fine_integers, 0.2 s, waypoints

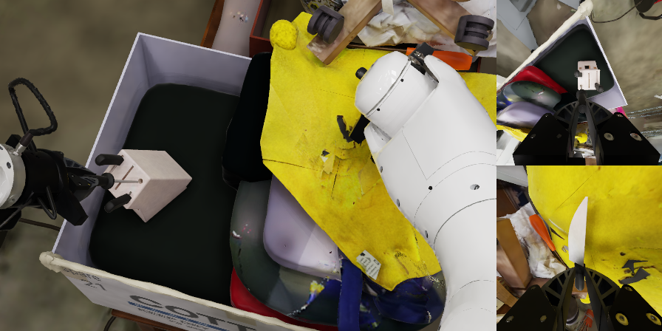R 694 -79 443, 56 7 -82, -76 42 -49, 14. L 473 274 408, 43 -30 -85, 55 84 -2, 15. Camera 174 -26 1258, 40 10 -91, 25 -97 0
69418,-7925,44256,-14074,21558,-3518,1383,47280,27419,40764,7433,25036,-2305,1481

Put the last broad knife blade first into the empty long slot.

69307,-7896,44226,-14089,21637,-3438,0,47767,27132,40364,7445,25028,-2279,0
